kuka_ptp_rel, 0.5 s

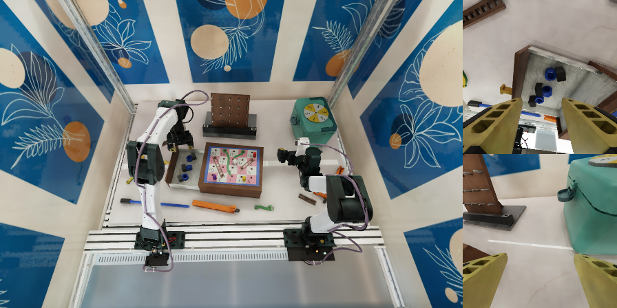R joints 0 88 22 41 -12 3, 380 -273 90, 88 20 -42, 16 -98 -13, 93. L joints -11 123 110 -83 0 -20, 380 230 114, -11 3 -99, 18 -98 -5, 56. Camera -146 7 973, 50 0 -87, -2 -100 -1

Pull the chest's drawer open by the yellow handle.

L: PTP_REL {A1 -0.59, A2 -0.06, A3 -5.07, A4 5.32, A5 -0.42, A6 0.53}
L: GRIP(57.0)
